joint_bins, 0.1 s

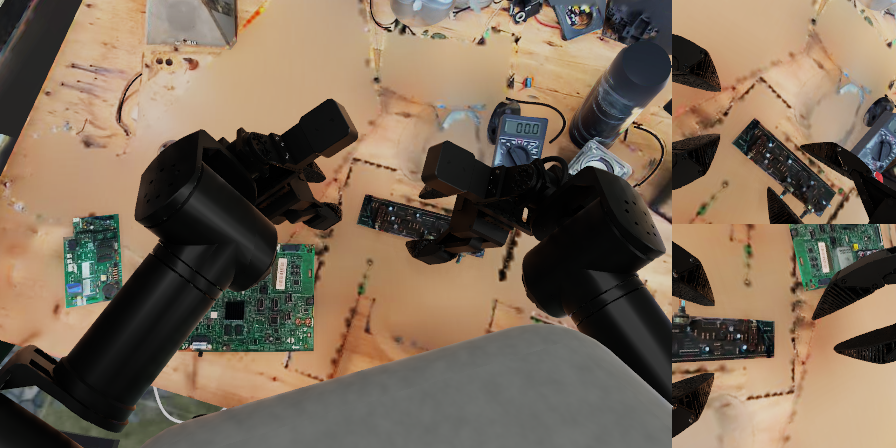R joints -11 -21 28 -87 24 30 58, 416 -105 26, 17 49 -86, 95 -31 1, 67. L joints -22 13 -39 -88 -24 55 -53, 446 17 62, 19 -43 -88, -92 -40 0, 43. Camera 149 16 964, 27 -1 -96, -3 -100 0

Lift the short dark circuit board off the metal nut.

128 129 128 130 128 127 127 173 127 130 126 127 131 129 130 115
